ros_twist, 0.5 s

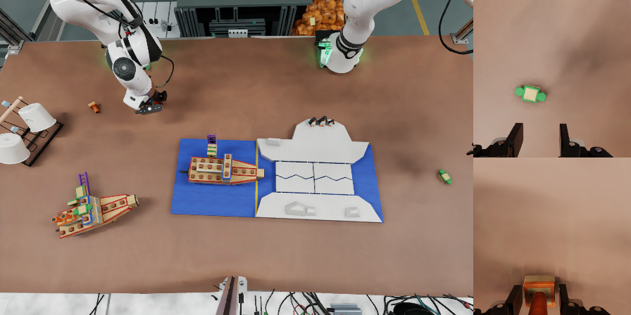R 233 -362 21, -26 -7 -96, 27 -96 0, 41. L 559 853 172, -1 0 -100, -82 -57 0, 40. Camera 826 30 936, -33 -2 -94, 0 100 -2

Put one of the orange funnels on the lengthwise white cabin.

right_twist: {linear: {x: -0.001, y: 0.000, z: 0.006}, angular: {x: 0.00, y: 0.00, z: 0.00}}
right_gripper: {position: 0.000}
left_twist: {linear: {x: 0.000, y: 0.000, z: 0.000}, angular: {x: 0.00, y: 0.00, z: 0.00}}
left_gripper: {position: 0.041}
